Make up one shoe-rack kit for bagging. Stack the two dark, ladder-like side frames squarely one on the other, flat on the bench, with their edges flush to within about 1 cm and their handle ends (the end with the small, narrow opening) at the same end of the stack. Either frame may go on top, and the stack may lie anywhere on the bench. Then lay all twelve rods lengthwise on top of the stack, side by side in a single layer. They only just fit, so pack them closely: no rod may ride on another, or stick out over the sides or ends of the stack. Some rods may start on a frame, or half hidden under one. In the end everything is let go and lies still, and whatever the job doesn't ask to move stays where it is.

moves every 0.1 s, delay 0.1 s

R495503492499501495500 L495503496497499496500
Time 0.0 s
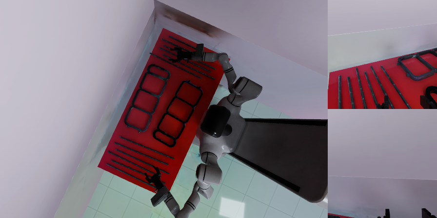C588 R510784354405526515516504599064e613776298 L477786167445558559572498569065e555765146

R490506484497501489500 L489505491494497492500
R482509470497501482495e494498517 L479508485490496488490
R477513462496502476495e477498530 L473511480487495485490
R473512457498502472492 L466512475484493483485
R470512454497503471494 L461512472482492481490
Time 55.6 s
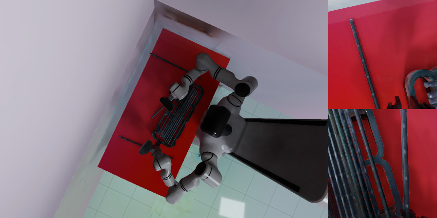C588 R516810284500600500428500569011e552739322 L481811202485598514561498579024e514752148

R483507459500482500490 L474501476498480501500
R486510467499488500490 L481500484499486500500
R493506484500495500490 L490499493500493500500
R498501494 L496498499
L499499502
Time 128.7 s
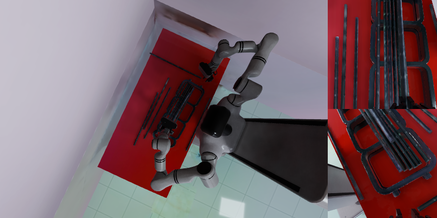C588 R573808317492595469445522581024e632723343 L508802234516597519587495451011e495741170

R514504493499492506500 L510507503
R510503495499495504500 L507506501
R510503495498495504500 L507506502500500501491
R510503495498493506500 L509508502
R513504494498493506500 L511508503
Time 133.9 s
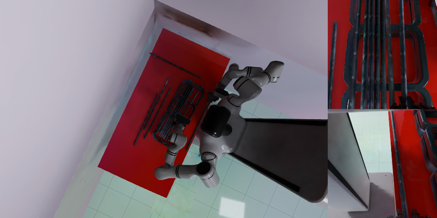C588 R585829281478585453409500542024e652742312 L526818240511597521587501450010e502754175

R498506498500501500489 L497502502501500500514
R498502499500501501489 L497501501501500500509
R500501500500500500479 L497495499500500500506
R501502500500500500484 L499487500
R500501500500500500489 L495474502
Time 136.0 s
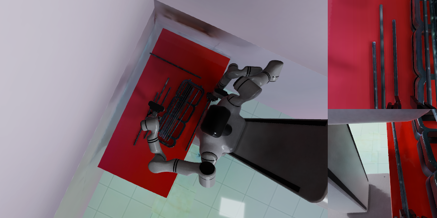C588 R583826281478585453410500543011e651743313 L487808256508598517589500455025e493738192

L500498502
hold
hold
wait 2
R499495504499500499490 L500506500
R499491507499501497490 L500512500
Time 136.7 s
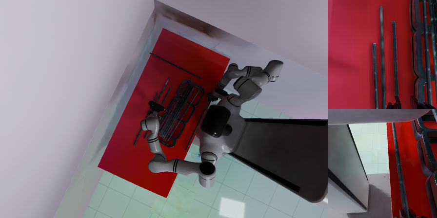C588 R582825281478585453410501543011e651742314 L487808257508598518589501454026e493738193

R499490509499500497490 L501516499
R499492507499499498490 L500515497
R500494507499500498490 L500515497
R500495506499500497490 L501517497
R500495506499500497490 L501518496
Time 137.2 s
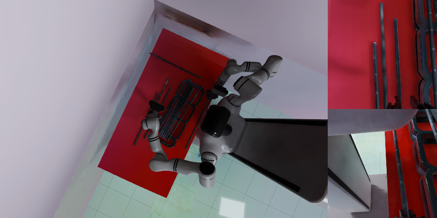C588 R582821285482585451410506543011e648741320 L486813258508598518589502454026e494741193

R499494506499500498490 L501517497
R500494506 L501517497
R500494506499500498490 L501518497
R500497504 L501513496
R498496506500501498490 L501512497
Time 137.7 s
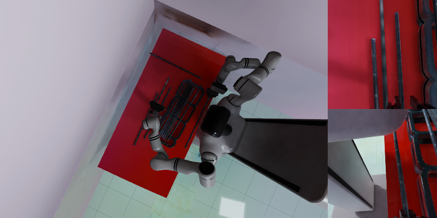C588 R581818287485585449410510543011e645740325 L487821258508598518589501454026e496744193

R497494507 L501515497
R495493508499500499490 L501518496
R495493508499501498490 L501518497
R496494507 L501515497
R493495505 L501511497
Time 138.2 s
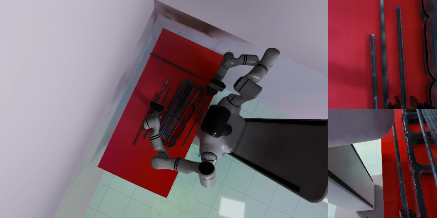C588 R579814290487585449411513544011e642739329 L487827258508598518589502454026e497747194

R490496506500501501490 L501509496
R487496507 L501509496
R488496506501501501490 L501509496
R491497504 L501507497
R491497504501501502490 L501506497500500499494
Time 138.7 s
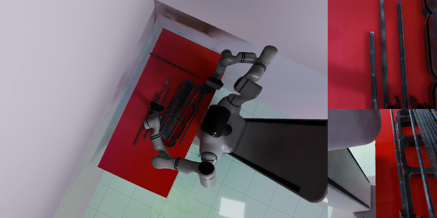C588 R574812293485585449412512546011e639739332 L487830258508598518589501454026e498748194

R488496505 L501505497500500499494
R487496505501502502490 L501505496
R486496506501502502490 L501505497
R491498504 L501504497
R490500501501501502490 L502503497499499499480
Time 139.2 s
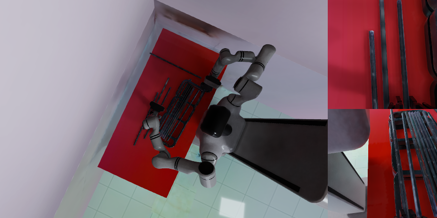C588 R569810295481585451413509548011e636739334 L486831258508598518589501454020e498748194

R487502498502501503490 L502503497499499499480
R485503496502500504490 L502503498500500500490
R488502498501500503490 L501502498500500500491
R491504495501501502490 L501496498500499499491
R492506492501501503490 L500490497
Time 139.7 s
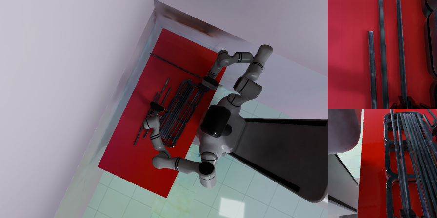C588 R563811295477586454413504549011e634741334 L487831258508598518589501454011e498749194

R492507490501500503490 L499486498
R495505494 L499491499
R497501498 L499490501
L499486501
L498483502
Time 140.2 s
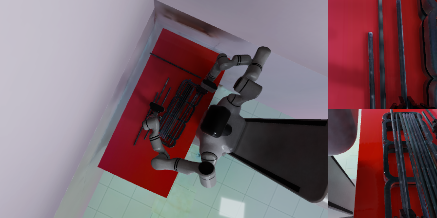C588 R561813292475586455413501550011e634744333 L487826257509598518589500455011e497747192

L498484501
L499484502
L499489501
L499490502
L499489501e500499504
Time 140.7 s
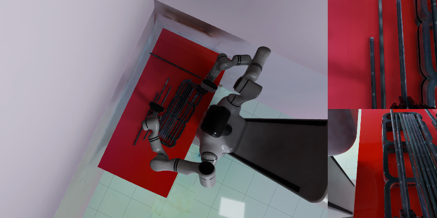C588 R561813292475585455413501550011e634744333 L487820257509598518589500455011e495744192

L498488502e500498504
L499490501
L499490501
L499490502
L499491502
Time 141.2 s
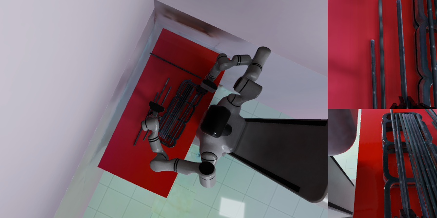C588 R561813292475585455413501550011e634744333 L487815257509598518589500455011e495743192

L499492502
L499492501
L499495501
L499495502
L499494502
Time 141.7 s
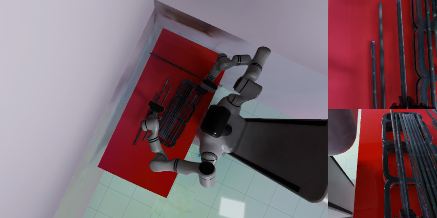C588 R561813292475585455413501550011e634744333 L487813257509598518589500455011e494742193

L499493502
L500493501
L500493501
L499494502
L499494502
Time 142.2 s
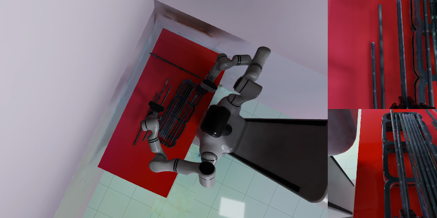C588 R561813292475585455413501550011e634744333 L487810257509598518589500454011e494741193

L499493501
L499493501
L499494502
L499496502
L499497501
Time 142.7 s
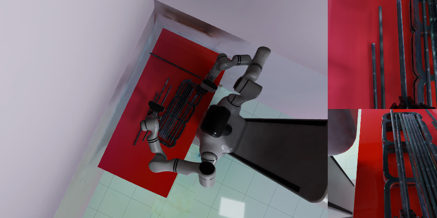C588 R561813292475585455413501550011e634744333 L487808257509598518589500454011e493740193

L499498501
L499498502
L500498502
L500498502
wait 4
R503502498500499501490
R506503496
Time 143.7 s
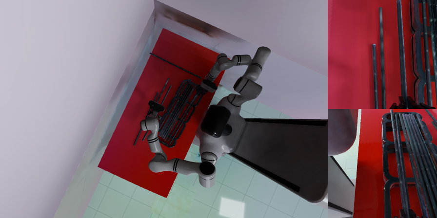C588 R561813292474585455413500549011e634744332 L487807257509598518589500454011e493739193

R507505496
R505506497
R502507498
R500508499
R500507500
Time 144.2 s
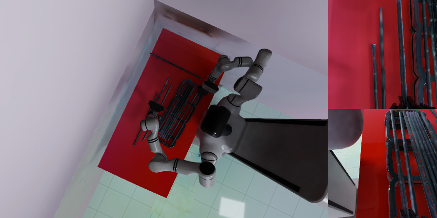C588 R563816291474585455413500549011e637745330 L487807257509598518589500454011e493739193

R500506500
R498504501
R496502503
R494501504
R494500503
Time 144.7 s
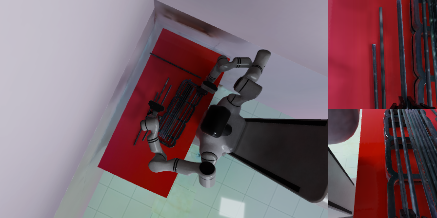C588 R562819291474585455413500549011e636747329 L487807257509598518589500454011e493739193

R495499502
R495499503
R494500503
R494500503
R497499501500500499514
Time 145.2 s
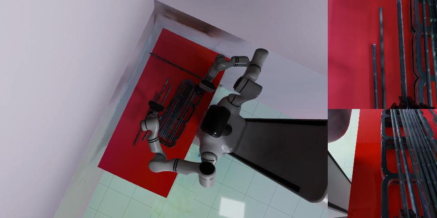C588 R559819293474585455413500549011e633747331 L487807257509598518589500454011e493739193

R500499500500500499507
hold
hold
hold
hold
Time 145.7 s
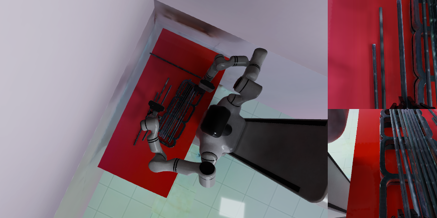C588 R558819293475585455413500549018e632747332 L487807257509598518589500454011e493739193

R500495500
R500490501
R500482509
R501477516
R500474522501501500500
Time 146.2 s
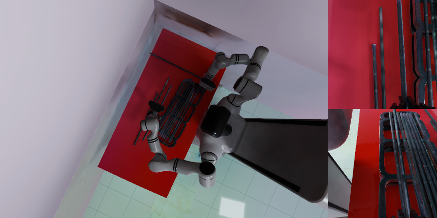C588 R558813295474585454413500549018e632744334 L487807257509598518589500454011e493739193

R500473525502502499500
R495479533504509497500
R491486540507516495500
R489489544508518494500
R489489545508518494500
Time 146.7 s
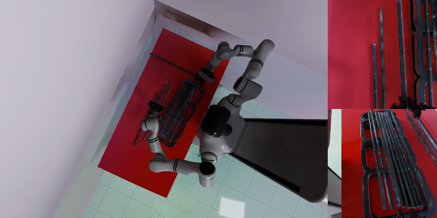C588 R556802311472589465423501564018e631734340 L487807257509598518589500454011e493739193

R487489544508518494500
R487490542507518494500
R485493536506518494500
R484497530505518493500
R480501522504519494500e468501510
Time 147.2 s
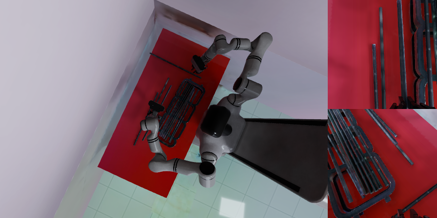C588 R549798332475596485451501587018e622727347 L487807257509598518589500454011e493739193

R478504517504520494500e466506508
R476507512503520494500
R474507512502520495500
R474507512501521494505
R475507511501522494505
